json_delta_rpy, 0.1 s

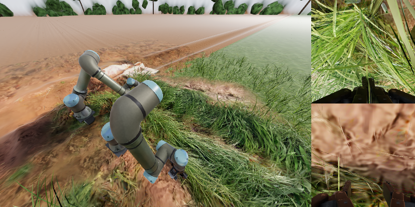R 107 -779 95, -3 -11 -99, 26 96 -12, 55. L 691 -9 229, 71 1 -71, -32 90 -31, 5. Camera -82 -706 969, 58 39 -71, 55 -83 0

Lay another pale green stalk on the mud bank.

{"right": {"grip": 0.63}, "left": {"position": {"x": 0.3, "y": 2.1, "z": 5.3}, "grip": 0.00}}
